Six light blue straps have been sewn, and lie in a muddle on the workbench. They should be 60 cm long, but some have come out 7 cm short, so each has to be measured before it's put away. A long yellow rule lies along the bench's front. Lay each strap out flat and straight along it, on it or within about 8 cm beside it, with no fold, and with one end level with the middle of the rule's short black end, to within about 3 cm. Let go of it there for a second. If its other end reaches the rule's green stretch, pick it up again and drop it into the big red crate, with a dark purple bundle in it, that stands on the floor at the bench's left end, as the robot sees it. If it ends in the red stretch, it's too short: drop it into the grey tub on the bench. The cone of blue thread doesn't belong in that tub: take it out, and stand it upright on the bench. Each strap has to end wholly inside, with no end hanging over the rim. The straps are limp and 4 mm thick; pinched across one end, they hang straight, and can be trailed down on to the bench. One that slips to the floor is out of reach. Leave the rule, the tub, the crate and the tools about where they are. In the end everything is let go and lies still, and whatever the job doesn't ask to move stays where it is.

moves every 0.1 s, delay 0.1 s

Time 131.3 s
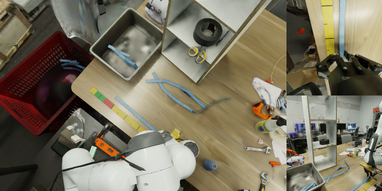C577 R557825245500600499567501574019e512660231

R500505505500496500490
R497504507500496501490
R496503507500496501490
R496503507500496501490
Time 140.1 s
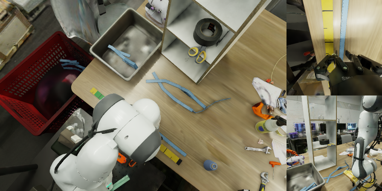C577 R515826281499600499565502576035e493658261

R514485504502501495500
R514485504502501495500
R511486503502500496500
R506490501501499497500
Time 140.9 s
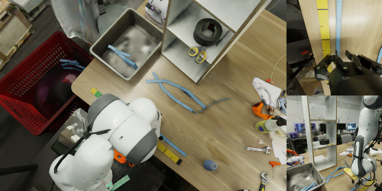C577 R518822282503600500565497576035e490655260

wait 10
R498503500500500501500
R494506499500500502500
R492507499500500503500
R490509498499499504500
R490509498499499504500
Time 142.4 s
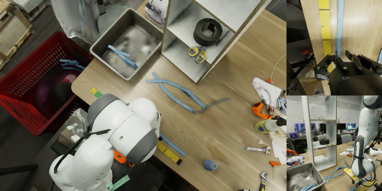C577 R517822282503600500565498576035e491655260

R490509497499499504500
R492508497499500503500
R494507498
R495506498
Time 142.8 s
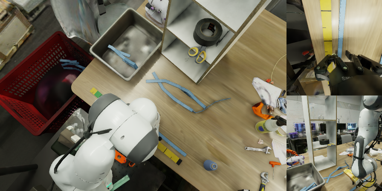C577 R516823281502600500565499576035e491656260

R495505499
R495505499
R495505499
R496505499
R498504499
R500502500
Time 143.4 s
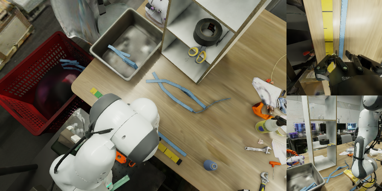C577 R515824281500600500565500576035e492656260

hold
R501500502
R501500502
hold
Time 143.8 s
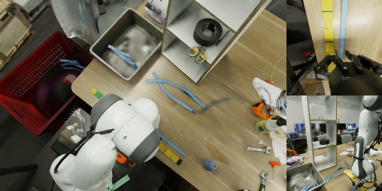C577 R515825281500600499565500576035e492657260

hold
R500504500
R500508500
R500510500
R500511500
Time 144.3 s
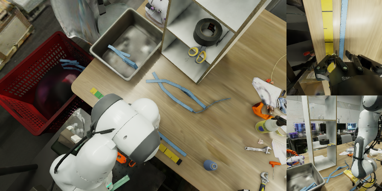C577 R515826281499600499565501576035e493658261

R501508501
R501505502
R502502502
R502501502
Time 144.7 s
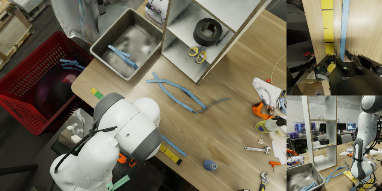C577 R515828281499600498565502576035e494659262

R501500502
hold
R501500501502499499465
R501500501502499499465
R500500500501500500469
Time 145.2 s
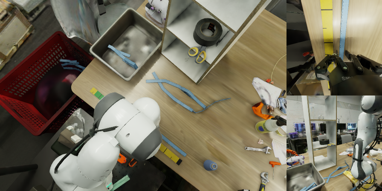C577 R515828281500600500564501576023e494659262

R499500498500500500477
R498501497500500500481
R498501497500500500481
R498482497500500500481
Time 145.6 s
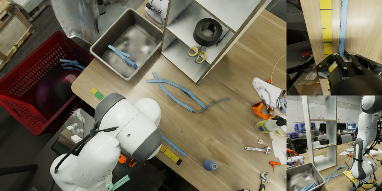C577 R515828281500600500565500576019e494658261

R498463497
R498435499
R498410500
R495393507
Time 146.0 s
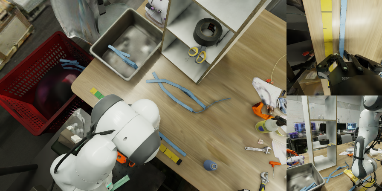C577 R516819282500600500565500576019e488652255

R491386513
R484389524
R478395533
R474406544
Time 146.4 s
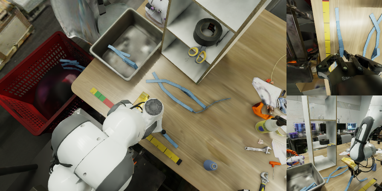C577 R515787291500600500563500577019e468635237

R474414551
R475420559
R476424563
R476427566
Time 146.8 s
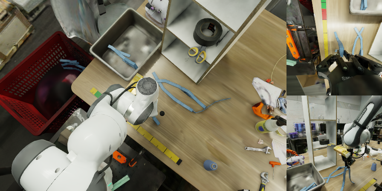C577 R510768305501600501563499578019e458630228

R476428567499502502490
R476428568498502502490
R475428569498502502490
R473434574499502502490
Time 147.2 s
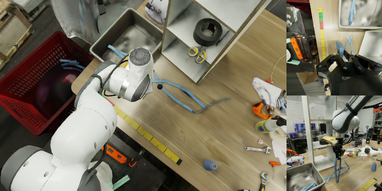C577 R504745327502600501563498578019e455630228

R472441579499502503490
R471457585498502503490
R471468591497502503490
R470484596497502503490
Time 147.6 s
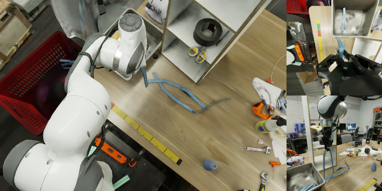C577 R498732346502600503563497578019e457632236

R470496600497502503490
R470506601497502502490
R470511601497502502490
R472526594497502502490
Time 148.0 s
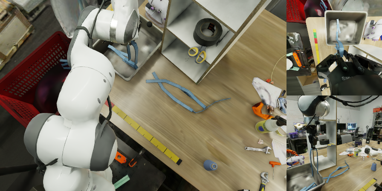C577 R491732372501600502563497578019e463641255

R473539588497502502490
R479559567497502501490
R483574549497502501490
R488582530
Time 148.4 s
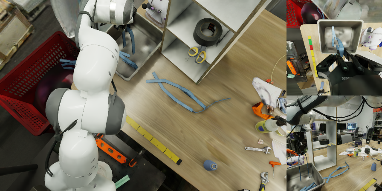C577 R486749391500600500564500577019e467656274

R491584521
R492580515
R491576512
R490558510
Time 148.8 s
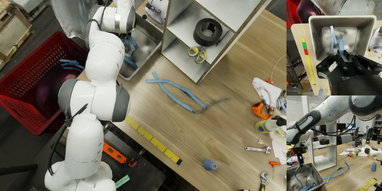C577 R486777394498600499564502577019e469668283

R490543509
R490523509
R491509509
R491499510
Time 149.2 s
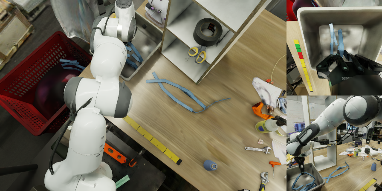C577 R486790394498600498564502577019e469674287

R492495510
R491494509
R491495509
R491495508
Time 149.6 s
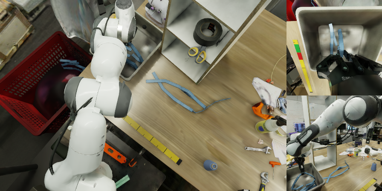C577 R486790395498600499564502577019e469675287

R491495508
R492496507
R494498504
R498499502
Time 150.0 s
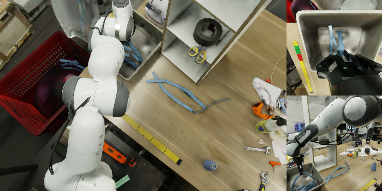C577 R483789397500600500564500577019e468675287

R501501499
R502501498
R501500498
R499499498
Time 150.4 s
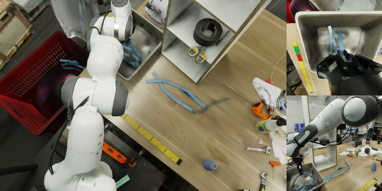C577 R484789397501600500565500576019e467676288

R498499498
R498499498
R498499498
R498499499
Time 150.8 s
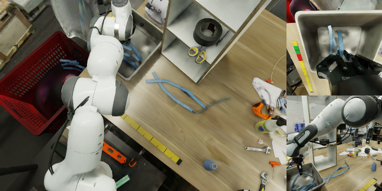C577 R484789397501600499565500576019e467676288

R498499499
R498499500
R498499500
R498499500
R499499500501499501514
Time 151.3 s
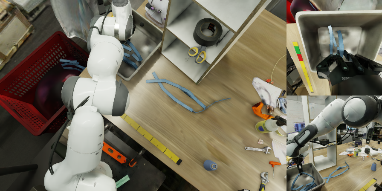C577 R484789397500600499565501576019e467676288

R499499499500499500513
R500499499500499500513
R500499499500499500506
R503486491500495500500
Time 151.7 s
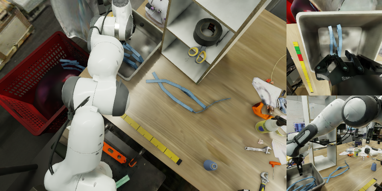C577 R484789397500600499565501576032e467675287

R507472484500491500500
R521471465500486500500
R534475446500483500500
R547486429500480500500
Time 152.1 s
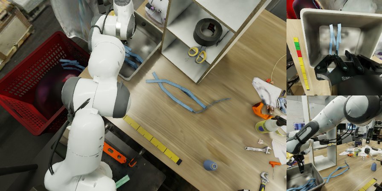C577 R488783393499600499555501583032e470670283

R553496420501478499500
R554505416501477499500
R552510415501476499500
R546524422501476499500
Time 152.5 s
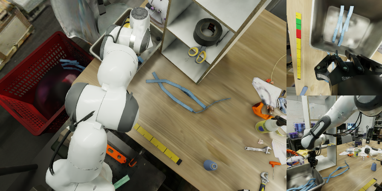C577 R507784372499600498535502594032e477660274

R541536429502475499500
R530552444502476499500
R522563457502477498500
R513557473502481498500
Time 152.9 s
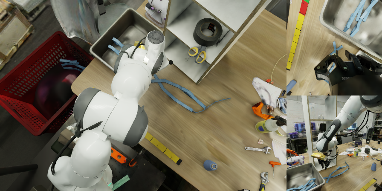C577 R520799351498600498510502599032e484659269

R507549486502485498500
R505533495502489498500
R505521499502492497500
R505510501502495497500
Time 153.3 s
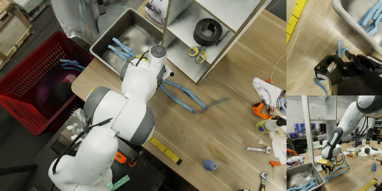C577 R520809348497600499501502600032e488663270

R505505502502496497500
R505503503502497497500
R505503502501498497500
R505503502501498497500
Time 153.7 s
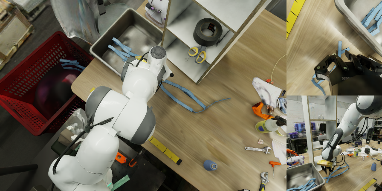C577 R520809348497600499499501600032e488663270

R505503502501498497500
R504503502
R503503501
R502502500
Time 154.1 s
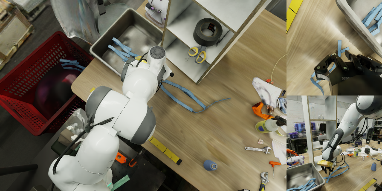C577 R521810349499600500497500600032e489664270

hold
hold
hold
hold
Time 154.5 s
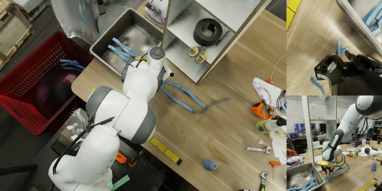C577 R521810349500600500498500600032e489664271

R496513500
R492526501500502500500
R489536501
R488541502
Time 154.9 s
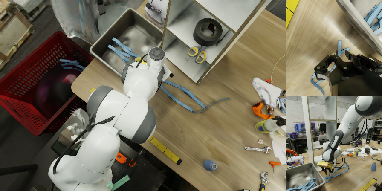C577 R520814348499600500499500600032e489666272

R492536503
R496529504
R500521505
R502515504
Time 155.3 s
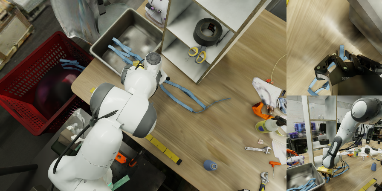C577 R517824348499600500500500600032e490672276

R502511504
R501509504
R501506503
R500504503
